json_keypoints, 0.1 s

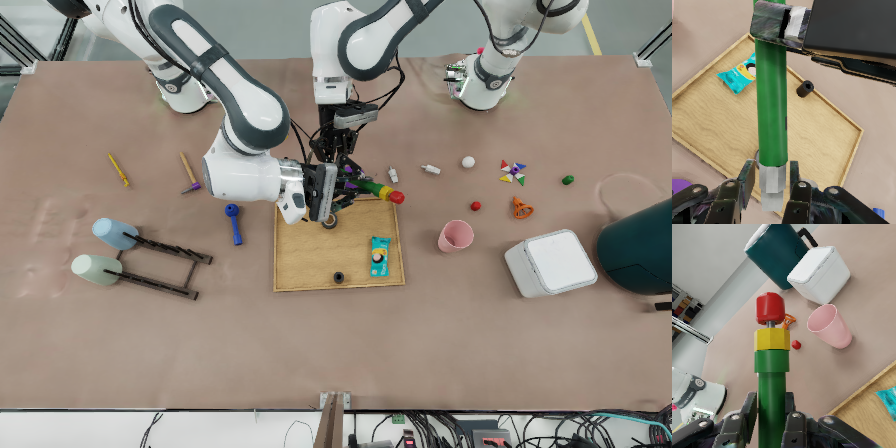R 489 84 263, -19 86 -47, 73 -20 -65, 24. L 417 12 213, 60 1 -80, 54 -74 40, 29. Camera 829 28 933, -34 -2 -94, 0 100 -2
{"right": {"points": [511.6, -19.0, 319.9, 473.1, 88.5, 277.1, 505.1, 79.9, 248.9]}, "left": {"points": [344.3, 10.5, 308.5, 430.0, -6.2, 222.6, 403.3, 30.2, 203.0]}}

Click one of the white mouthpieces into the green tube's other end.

{"right": {"points": [510.9, -21.2, 319.7, 480.9, 83.9, 269.2, 496.0, 79.9, 256.0]}, "left": {"points": [342.6, 7.9, 306.4, 430.4, -11.1, 222.4, 401.3, 28.4, 200.3]}}
